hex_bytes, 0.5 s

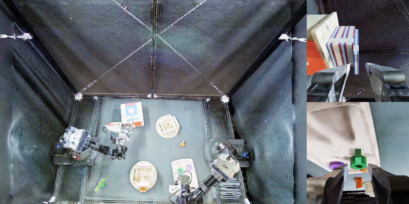R 195 1203 39, 9 77 63, -99 -1 15, 30. L -130 1077 379, 25 0 97, 0 -100 0, 28. Camera 1256, 2 90 44, 100 -2 0

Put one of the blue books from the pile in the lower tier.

8008008008008008008318057FF8CB8027F8806864
